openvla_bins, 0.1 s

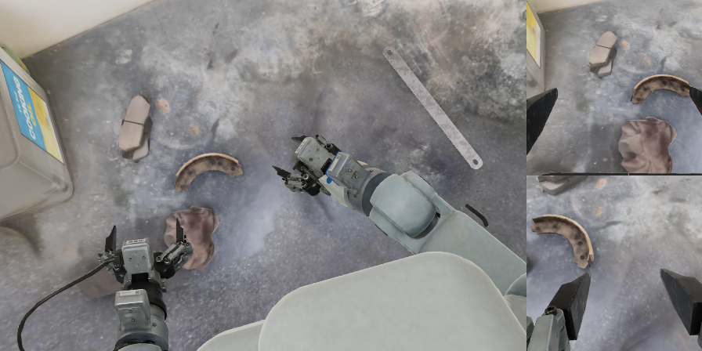R 40 -39 1351, -57 -29 77, 55 -83 10, 61. L -193 77 1239, -9 -68 73, 99 -12 0, 101. Camera 1456, 0 -17 -98

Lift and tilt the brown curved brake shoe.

118 129 134 126 128 119 152 128 128 128 128 128 128 255
